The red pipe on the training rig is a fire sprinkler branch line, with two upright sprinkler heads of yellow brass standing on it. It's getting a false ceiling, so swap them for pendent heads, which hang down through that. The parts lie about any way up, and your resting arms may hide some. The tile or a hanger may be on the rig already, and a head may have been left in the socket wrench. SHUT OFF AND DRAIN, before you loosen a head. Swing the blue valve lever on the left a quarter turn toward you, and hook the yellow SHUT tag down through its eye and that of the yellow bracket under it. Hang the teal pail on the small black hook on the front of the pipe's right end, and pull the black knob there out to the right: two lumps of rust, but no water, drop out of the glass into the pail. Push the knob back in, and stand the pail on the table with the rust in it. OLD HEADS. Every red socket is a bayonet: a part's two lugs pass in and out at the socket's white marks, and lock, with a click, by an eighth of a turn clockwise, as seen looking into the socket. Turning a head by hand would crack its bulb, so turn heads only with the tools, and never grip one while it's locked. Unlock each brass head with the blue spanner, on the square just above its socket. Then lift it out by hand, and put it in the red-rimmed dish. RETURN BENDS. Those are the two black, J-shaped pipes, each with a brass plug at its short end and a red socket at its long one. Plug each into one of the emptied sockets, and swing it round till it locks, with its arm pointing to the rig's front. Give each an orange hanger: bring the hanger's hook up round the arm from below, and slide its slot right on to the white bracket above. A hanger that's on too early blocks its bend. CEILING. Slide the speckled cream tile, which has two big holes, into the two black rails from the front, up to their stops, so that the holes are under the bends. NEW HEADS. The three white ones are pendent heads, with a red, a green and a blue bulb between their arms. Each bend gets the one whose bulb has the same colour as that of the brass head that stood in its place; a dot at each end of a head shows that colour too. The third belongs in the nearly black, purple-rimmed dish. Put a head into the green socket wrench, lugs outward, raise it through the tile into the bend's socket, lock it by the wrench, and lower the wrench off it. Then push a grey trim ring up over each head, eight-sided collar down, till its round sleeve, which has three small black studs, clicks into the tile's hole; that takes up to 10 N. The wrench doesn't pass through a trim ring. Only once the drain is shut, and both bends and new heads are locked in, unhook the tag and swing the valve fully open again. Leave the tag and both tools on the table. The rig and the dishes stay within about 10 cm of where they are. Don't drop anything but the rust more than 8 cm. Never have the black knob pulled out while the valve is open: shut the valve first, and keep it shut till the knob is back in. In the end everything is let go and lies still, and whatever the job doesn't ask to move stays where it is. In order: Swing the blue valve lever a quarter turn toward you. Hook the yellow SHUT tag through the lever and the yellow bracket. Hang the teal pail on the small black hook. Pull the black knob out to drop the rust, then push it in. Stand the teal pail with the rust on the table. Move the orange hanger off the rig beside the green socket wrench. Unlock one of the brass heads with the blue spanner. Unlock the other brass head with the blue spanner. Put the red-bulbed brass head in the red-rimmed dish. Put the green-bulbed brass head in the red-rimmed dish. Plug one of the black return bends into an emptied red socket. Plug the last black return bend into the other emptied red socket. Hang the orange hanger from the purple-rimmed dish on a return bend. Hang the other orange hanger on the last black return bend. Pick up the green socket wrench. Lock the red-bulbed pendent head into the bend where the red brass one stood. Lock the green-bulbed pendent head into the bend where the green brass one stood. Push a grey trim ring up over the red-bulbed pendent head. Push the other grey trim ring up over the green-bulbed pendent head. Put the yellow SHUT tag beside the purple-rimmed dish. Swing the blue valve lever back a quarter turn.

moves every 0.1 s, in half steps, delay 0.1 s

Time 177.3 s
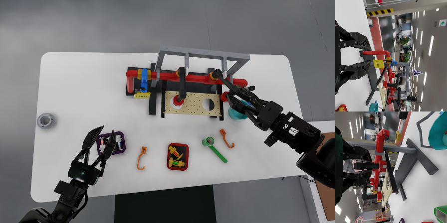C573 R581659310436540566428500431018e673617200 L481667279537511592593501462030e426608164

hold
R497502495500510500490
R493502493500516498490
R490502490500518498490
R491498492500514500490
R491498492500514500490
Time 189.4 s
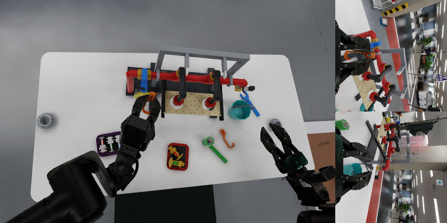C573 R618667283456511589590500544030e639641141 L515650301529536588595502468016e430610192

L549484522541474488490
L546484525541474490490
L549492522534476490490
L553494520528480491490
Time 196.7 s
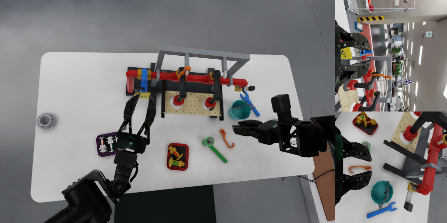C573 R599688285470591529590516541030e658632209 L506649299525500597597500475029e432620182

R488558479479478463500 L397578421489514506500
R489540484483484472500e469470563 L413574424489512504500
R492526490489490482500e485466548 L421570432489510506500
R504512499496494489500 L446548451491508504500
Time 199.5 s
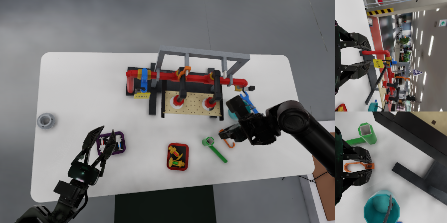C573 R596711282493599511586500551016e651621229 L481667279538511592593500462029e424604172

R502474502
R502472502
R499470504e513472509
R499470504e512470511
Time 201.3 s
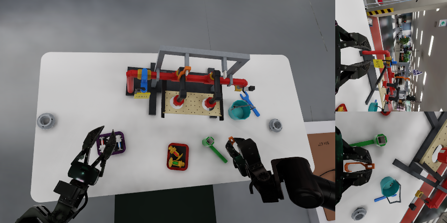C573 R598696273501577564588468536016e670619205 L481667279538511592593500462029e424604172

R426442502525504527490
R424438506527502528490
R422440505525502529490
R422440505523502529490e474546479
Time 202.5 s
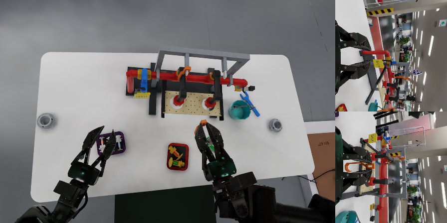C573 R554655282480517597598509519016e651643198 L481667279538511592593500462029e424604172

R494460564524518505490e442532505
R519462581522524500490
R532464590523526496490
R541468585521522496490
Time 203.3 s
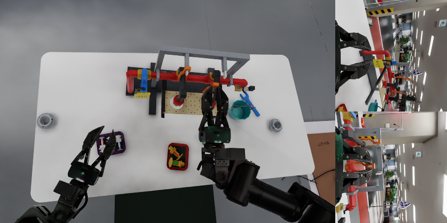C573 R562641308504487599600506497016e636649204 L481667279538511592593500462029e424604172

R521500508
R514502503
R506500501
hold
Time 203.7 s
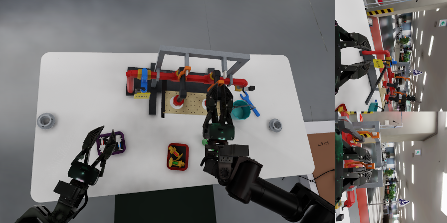C573 R565640310505486599600506495016e637648204 L481667279538511592593500462029e424604172

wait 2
R506498499500498500490
R510498500498496498490
R515496499
R515494499498498500490
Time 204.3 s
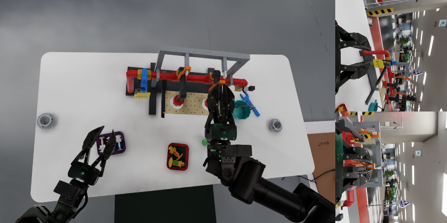C573 R566640309504487599600506497016e639648203 L481667279538511592593500462029e424604172

R508492500
R506486501
R502490500
R503490505
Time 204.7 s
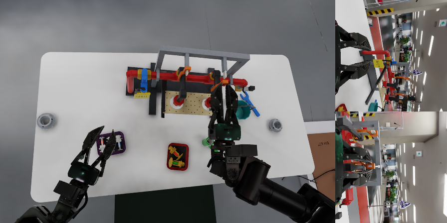C573 R567639309503488599600506498016e642647203 L481667279538511592593500462029e424604172

R503488507
R503488505
R501492506
R502494511
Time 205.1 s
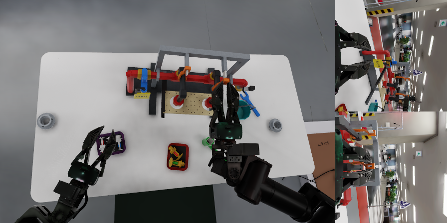C573 R568637310503488599600506498016e642646204 L481667279538511592593500462029e424604172

R501496515
R501498515
R502500513
R502500513
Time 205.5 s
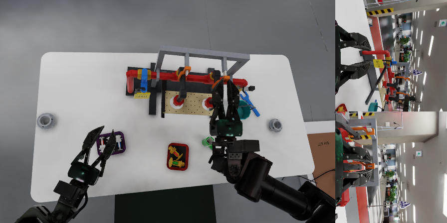C573 R568636312503488599600506498016e641646205 L481667279538511592593500462029e424604172

R501500515
R501500516
R501500516
R501500516
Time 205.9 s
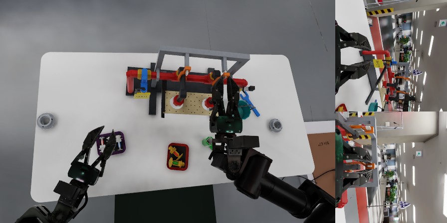C573 R568636315503488599600506498016e641646206 L481667279538511592593500462029e424604172

R501500516
R501500515
R500500508
R500500500
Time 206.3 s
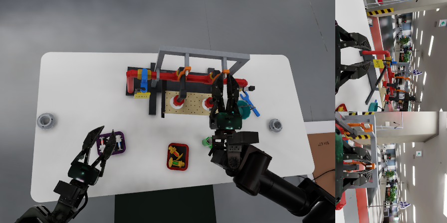C573 R568636317503488599600506498016e640646207 L481667279538511592593500462029e424604172

hold
R500500498
hold
R500500500500500500514
R500500500500500500514
R500500500500500500511
R500500500500500500505
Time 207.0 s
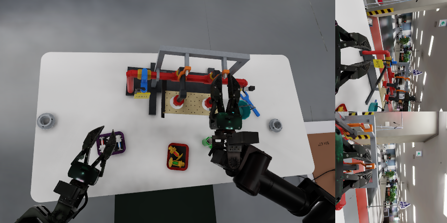C573 R568636317503488599600506498026e640646207 L481667279538511592593500462029e424604172

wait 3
R500500498
hold
R499504484
R499506471
R504516450498496500500
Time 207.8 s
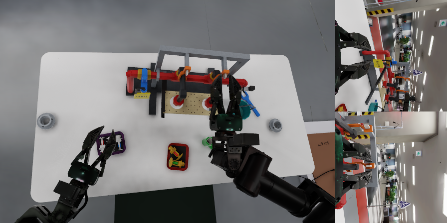C573 R568636315503487599600506498028e641646205 L481667279538511592593500462029e424604172

R508524436496492497500
R517542422491484494500
R524554415487476491500
R535572413485470491500
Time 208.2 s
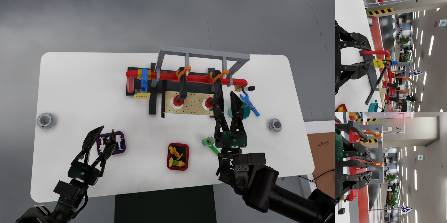C573 R571642302494491599600503506028e651642198 L481667279538511592593500462029e424604172

R541584414483468491500e594428435
R546596417482468488500e580426442
R548598422482468488500
R547606427484470489500
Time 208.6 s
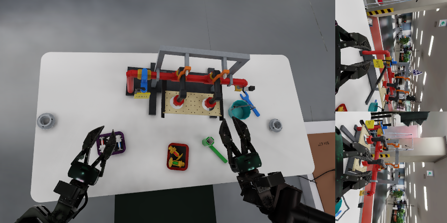C573 R578658284470503595595500530028e669629187 L481667279538511592593500462029e424604172

R545612427486472489500
R542616429485472491500
R541618433485472491500
R543620437485474491500
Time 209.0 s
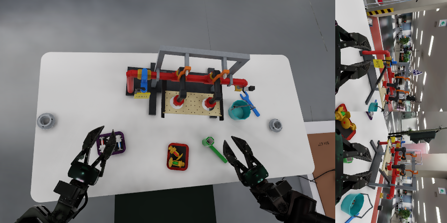C573 R585679270450513585586498551028e675620182 L481667279538511592593500462029e424604172

R542620439485474491500
R535604448489478492500
R529590455491482492500e483528482
R521564467493486497500e485524485
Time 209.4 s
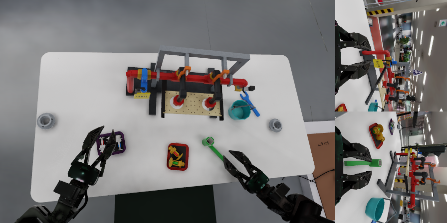C573 R592701258435523573575499567028e674622180 L481667279538511592593500462029e424604172

R520544481494492497500
R509520494
R504506501
hold
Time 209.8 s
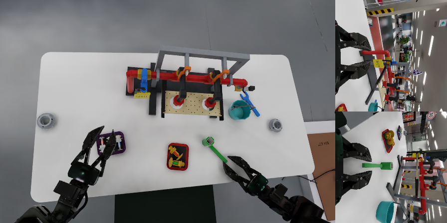C573 R595708254432527568571500571028e672625179 L481667279538511592593500462029e424604172

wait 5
R483504513502502502500
R469510525
R464510530
R470508531
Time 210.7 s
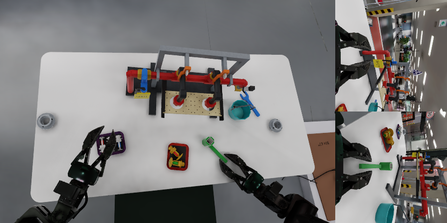C573 R591710257432526569572501570028e670629179 L481667279538511592593500462029e424604172

R479506524
R487504516
R494502509
R495502507
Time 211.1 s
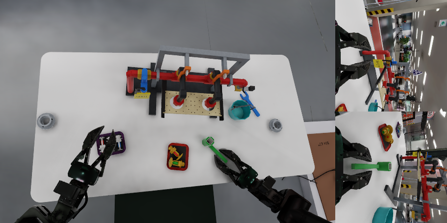C573 R587711261432525569571500570028e667631181 L481667279538511592593500462029e424604172

R497502506500500500472
R500500502500500500472
R502500500500500498481
R502500500500500498487
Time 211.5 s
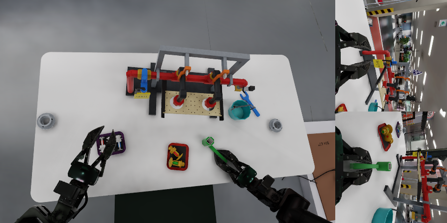C573 R586711262432525569571501570014e667632181 L481667279538511592593500462029e424604172

R502500500500500500487
R502500500500500500487
R502484500
R500468500
R500458502
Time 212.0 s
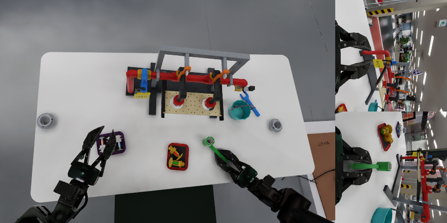C573 R586709262432526569571500570014e668630181 L481667279538511592593500462029e424604172

R498458500
R498474498
R498490498
hold
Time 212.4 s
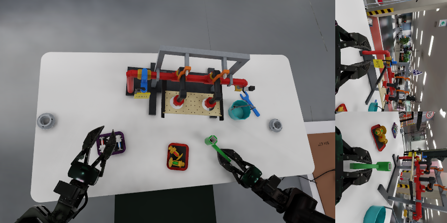C573 R586703262432525569571500570014e672626182 L481667279538511592593500462029e424604172

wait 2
L498510489503518515500
L498520477505536529500
L484524477505542538500
L486522475507546540500
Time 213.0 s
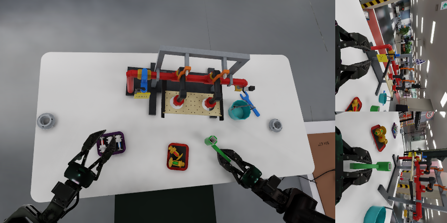C573 R586703262432525569571500570014e672626182 L482670274552515584583512446029e424601172

L484524477506546542500
L484522479506548542500
L484520479508548542505
L483520481508548542505
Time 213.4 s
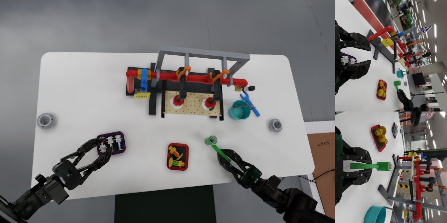C573 R586703262432526569571500570014e672626182 L482676267573532560550535421029e423598174

L485520481508548542505
L484518487509548540500
L487518493509548540500
L489516502511548539500
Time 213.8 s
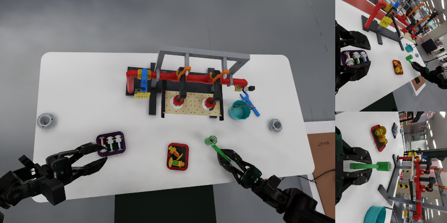C573 R586703262432526569571500570014e672626182 L479683259577555532503547412034e423599177

L489514514509548538500
L490514522509550538500
L492512529511550539500
L492512531511548539500
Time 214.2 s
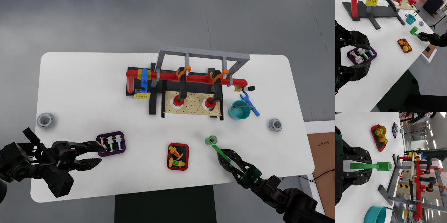C573 R586703262432526569571500570014e672626182 L476689258564576506456544421034e426605184

L494512531509550538500
L492514529507550538500e538542566
L495516527507550536500e539536564
L497516526509550536500
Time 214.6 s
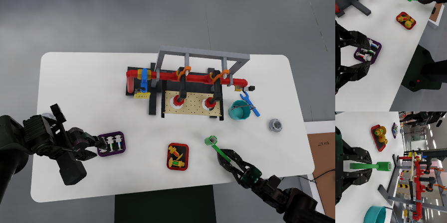C573 R586703262432526569571500570014e672626182 L472694261537592490419527447034e432613197

L495514524508544532500
L501512518505538527500
L498510512502526521500
L502506509502518513500
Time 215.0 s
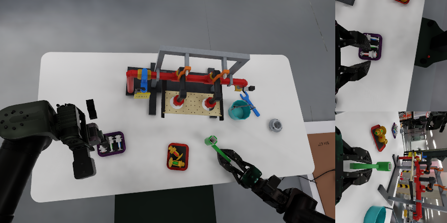C573 R586703262432526569571500570014e672626182 L471697265512598486403508475034e438616206

L499502506501508506500
L503500505
hold
hold
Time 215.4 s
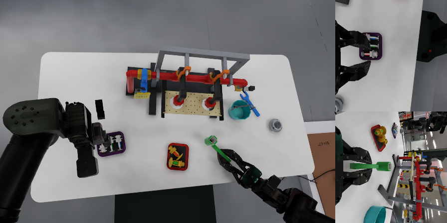C573 R586703262432525569571500570014e672626182 L470698265507599486402504480034e440617209

hold
L506520501502500502500
L510540500503500505500
L513544494503500505500
L513542494
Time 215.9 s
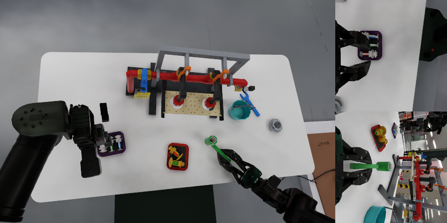C573 R586703262432526569571500570014e672626182 L471703266504599488402501480034e441619208

L509530496
L505518497
L500510500
L500508500
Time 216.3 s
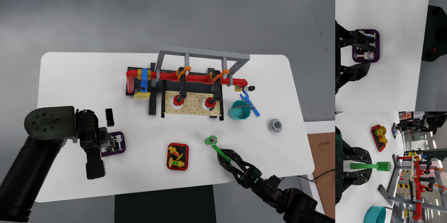C573 R586703262432526569571500570014e672626182 L472709265503599488402501481034e442621208

L500506500500500500475
L500502500500500500475
L502500500500500500481
L502500500500498500481
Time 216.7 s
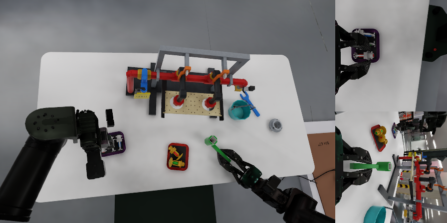C573 R586703262432525569571500570014e672626182 L472709265503599488402501481029e442621208

L502500500500498500481
L500484500
L500468500
L500462502
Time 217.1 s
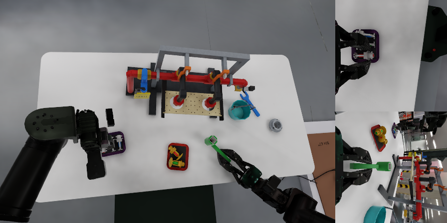C573 R586703262432525569571500570014e672626182 L473708264503599488402501480029e442621208

L499460504
L500476502
L498492502
hold
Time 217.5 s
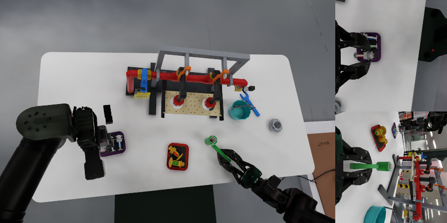C573 R586703262432525569571500570014e672626181 L473702265503599488402501480029e440619207

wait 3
R481492482500512500490 L525476488497492483490
R462484464500524500490 L549454479492482468490
R424472459497526504490 L554442476491478464490
R406466468497528504490 L563438471490476459490
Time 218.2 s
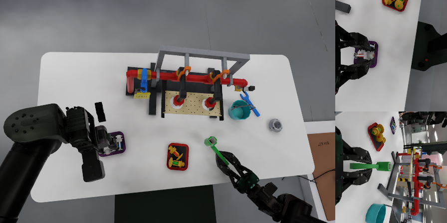C573 R583701259442526577580498560014e671627179 L480695262520597485405515472029e437617204

R392452481499528504490 L563438469488476459490
R388452489499528504490 L563440469488476459490
R401456493501526506490 L566442474486474459490
R420466493499524506490e421562464 L566446476484474458490
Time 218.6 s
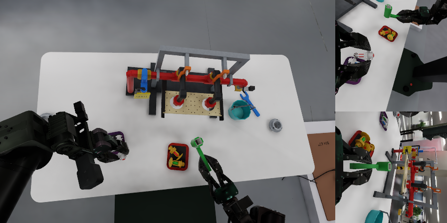C573 R563693256461526588591499541014e661637174 L495681256553583484422540452029e433614197

R448480494499518504490e439542468 L568454485481472460490
R470484498499514504490 L569462489477470461490
R490496500500508500490 L573464494475470461490
R494498499 L572468496473470460490
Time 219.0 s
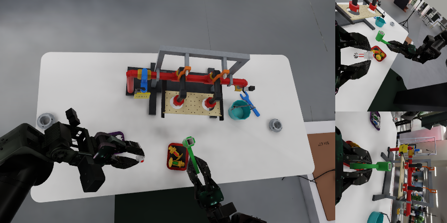C573 R554690256471526592595501530014e651645169 L510671254579560488450552431029e430614191

L573472500471470462490
L573476500471470462490
L576482508468470463490
L579490515466470465490
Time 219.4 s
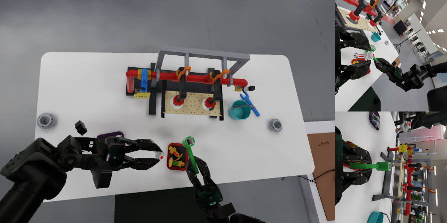C573 R554689256472526592596501529014e650646169 L525664257594534500483546413029e431617187

L581494524466470465490
L580498528464472467490
L576504529463474468490
L572506528467476469490e543560490
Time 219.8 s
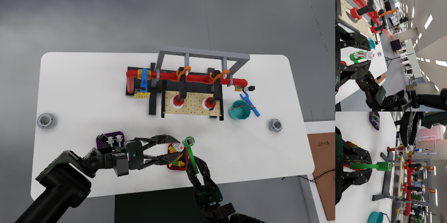C573 R554689256472526592596501529014e650646169 L540662264598511517514522404029e436626186

L557510521474480477490e541554490
L541510518481484482490
L522508514490492490490
L511512508495496495490
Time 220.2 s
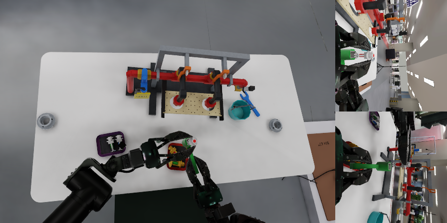C573 R554689256472526592596501529014e650646169 L551664268596500528528503404029e443635184

L501510504
hold
hold
hold
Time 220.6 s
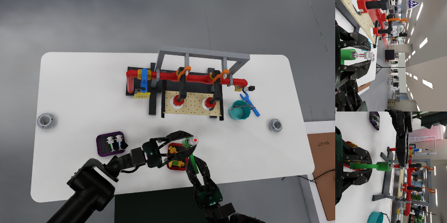C573 R554690256472526592596501529014e650646169 L552665268596499529529501404029e444636184

L499502504
L498506508
L499508506
L499510504
L502510500
